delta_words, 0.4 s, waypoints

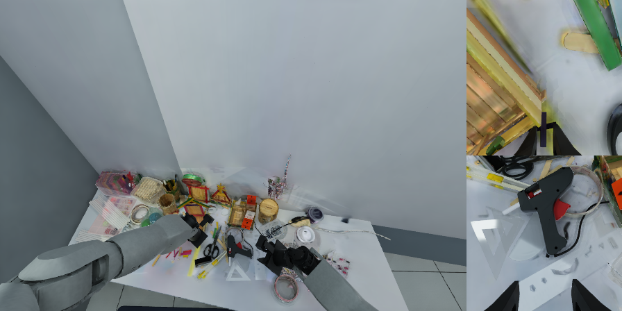R 94 872 257, -56 77 31, 48 0 88, 38. L -181 987 361, 7 99 9, 76 1 -65, 12. Base. Camera 1002, -2 74 67, 100 2 0

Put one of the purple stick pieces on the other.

R right 0 tipnear 1 open 2 L right 2 up 2 near 2 tipnear 1 open 1 B500500500
